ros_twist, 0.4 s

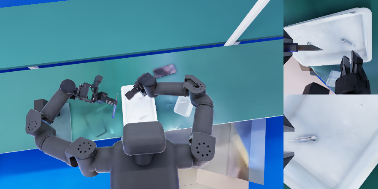R 425 -10 87, 1 0 -100, 78 63 0, 34. L 329 171 190, -17 -72 -67, -10 -67 74, 15. Camera 23 1 1298, 30 -1 -95, -4 -100 -1

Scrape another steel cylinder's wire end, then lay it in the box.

right_twist: {linear: {x: 0.000, y: -0.001, z: -0.035}, angular: {x: 0.00, y: 0.00, z: 0.06}}
right_gripper: {position: 0.034}
left_twist: {linear: {x: 0.000, y: 0.000, z: 0.000}, angular: {x: 0.00, y: 0.00, z: 0.00}}
left_gripper: {position: 0.000}
